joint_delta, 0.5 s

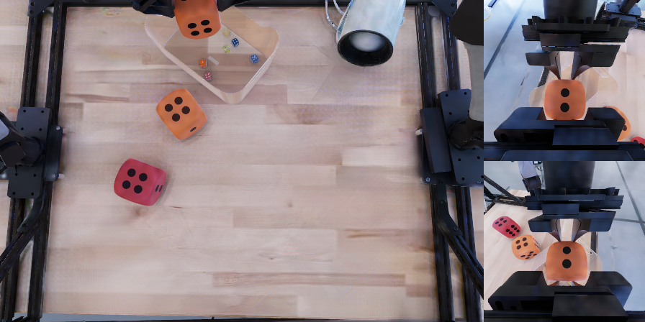R joints -38 131 119 -41 -31 -32, 256 32 152, -14 71 -69, 99 16 -3, 24. L joints 45 101 84 -43 18 26, 243 132 159, 8 -57 -82, -98 -17 3, 25. Camera -118 1 695, 12 1 -99, -3 -100 -1

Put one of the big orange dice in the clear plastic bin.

R496536425649482481501 L507510370683500511499
